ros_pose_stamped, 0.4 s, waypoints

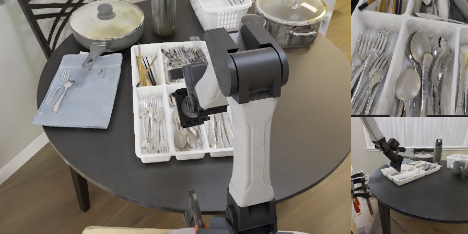R 377 128 50, 64 26 -73, 35 -93 -3, 5. Camera -354 125 819, 70 3 -71, 5 -100 0
pose: {position: {x: 0.3766, y: 0.1282, z: 0.0497}, orientation: {x: -0.914, y: -0.163, z: -0.362, w: 0.079}}
gripper: {position: 0.0050}

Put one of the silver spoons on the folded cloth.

pose: {position: {x: 0.3916, y: 0.1325, z: 0.0985}, orientation: {x: -0.902, y: -0.161, z: -0.392, w: 0.083}}
gripper: {position: 0.0000}
